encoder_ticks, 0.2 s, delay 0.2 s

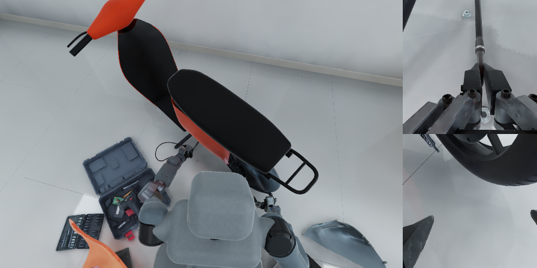R joints -104 57 30 91 24 6 -10, 306 -343 96, 79 19 -59, 24 -97 1, 101. L joints 34 -73 12 -36 -27 2 14, 652 148 34, 69 -36 -63, -46 -89 0, 6. Camera -94 38 1515, 52 3 -86, 6 -100 0
869,2691,2394,3084,2322,2120,1934,101,2432,1223,2183,1641,1736,2070,2206,6

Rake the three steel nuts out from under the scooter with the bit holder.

869,2691,2394,3084,2322,2120,1934,101,2431,1221,2184,1641,1737,2072,2207,0
